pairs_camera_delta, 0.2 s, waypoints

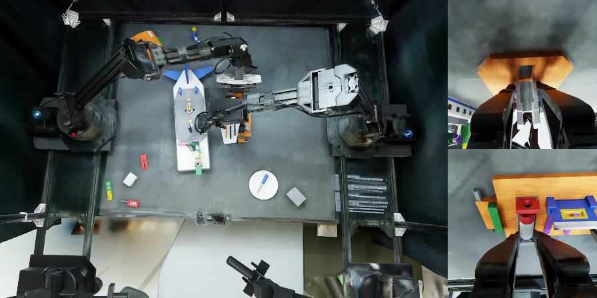R 66 -76 966, 40 16 90, 1 -98 17, 14. L 50 -159 988, 1 70 72, 100 0 -1, 23. Camera 963, 0 -18 -98

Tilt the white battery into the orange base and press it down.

R: position x=-4 y=+0 z=+0 rotation rx=-0.3 ry=-0.8 rz=+0.2 grip=+7 | L: position x=-5 y=-1 z=+1 rotation rx=+1.2 ry=-0.6 rz=+1.0 grip=-23
